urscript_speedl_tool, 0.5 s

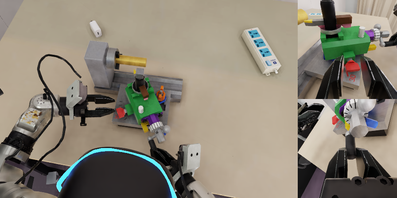R 18 628 172, -57 32 76, 72 64 28, 15. L -101 589 286, 97 21 12, 13 -3 -99, 26. Camera 710, 0 89 46, 100 0 0

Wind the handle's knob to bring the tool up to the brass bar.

speedl(in_tool([0.018, -0.017, -0.006, 0.00, 0.00, 0.00]), a=5) # right
rq_move(255) # right
speedl(in_tool([0.000, 0.000, 0.000, 0.00, 0.00, 0.00]), a=5) # left
rq_move(174) # left
